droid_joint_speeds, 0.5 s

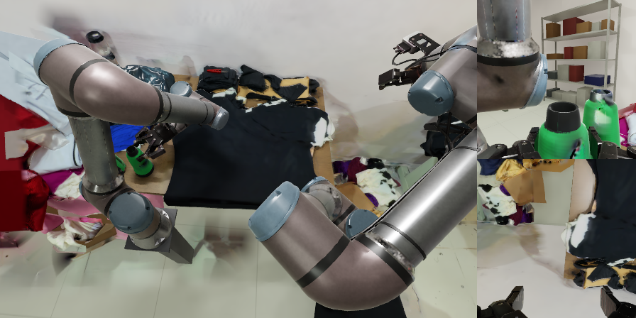R joints 45 -127 110 -94 -70 -42, 371 -405 428, 48 0 -88, -1 100 -1, 87. L joints 58 -70 119 -59 -75 5, 246 435 131, -68 71 -17, 73 69 -2, 58. Camera -197 22 961, 48 2 -88, 7 -100 2

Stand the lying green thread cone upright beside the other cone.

[0.00, 0.00, 0.00, 0.00, 0.00, 0.00, 0.00, -0.02, 0.00, -0.10, 0.10, -0.02, 0.00, 0.00]
